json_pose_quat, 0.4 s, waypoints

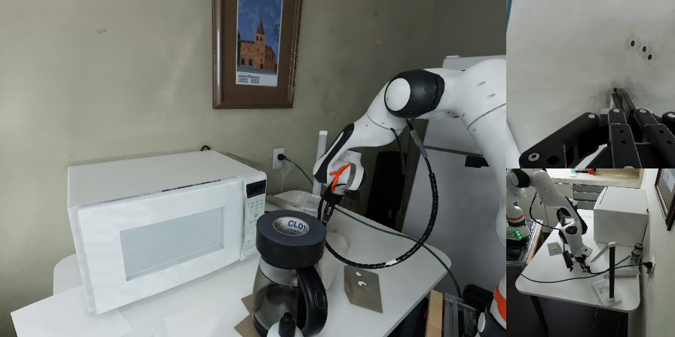R 514 -413 14, 17 4 -99, -26 97 -1, 7. Camera 191 545 551, 58 -76 -30, -79 -61 4
{"arm": {"position": [0.514, -0.413, 0.014], "rotation": [0.085, -0.132, 0.988, 0.008], "gripper": 0.007}}

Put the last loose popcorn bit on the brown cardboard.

{"arm": {"position": [0.500, -0.410, 0.073], "rotation": [0.083, -0.130, 0.988, 0.010], "gripper": 0.000}}
